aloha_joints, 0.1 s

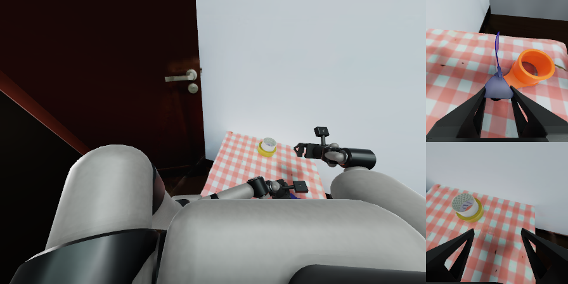R joints 24 30 41 -138 30 70 -16, 459 -411 161, 74 -7 -67, -9 -100 0, 89. L joints -1 3 -70 -97 -23 38 -39, 258 -294 43, -13 -75 -65, -99 17 0, 43. Torso joints 527. Base. Camera 63 61 623, 69 -1 -72, 0 -100 0
[-0.014, 0.052, -1.222, -1.692, -0.400, 0.662, -0.673, 0.48, 0.417, 0.525, 0.720, -2.416, 0.524, 1.223, -0.274, 0.98, 0.527, 0.000, 0.000, 0.000]

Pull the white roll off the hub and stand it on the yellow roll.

[-0.012, 0.050, -1.222, -1.691, -0.402, 0.661, -0.673, 0.32, 0.417, 0.525, 0.720, -2.416, 0.526, 1.222, -0.273, 1.00, 0.527, 0.000, 0.000, 0.001]
